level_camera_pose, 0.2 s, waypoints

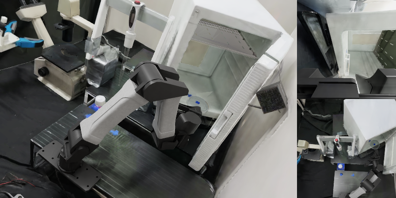R 364 599 744, 25 7 97, 4 -100 6, 58. Camera 685, 17 60 78, 96 -27 0
R591650436525507597504400506058

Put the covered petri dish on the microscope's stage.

hold
